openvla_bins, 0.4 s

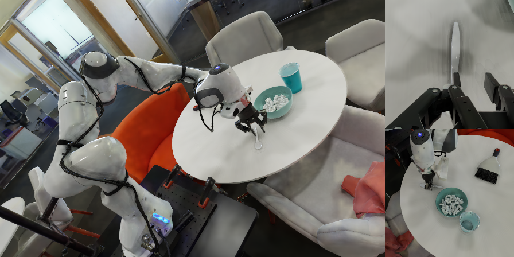R 280 12 996, 55 64 53, 83 -39 -39, 36. Camera 746, -52 -65 -55

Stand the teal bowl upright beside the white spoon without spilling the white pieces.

113 55 150 133 149 119 104
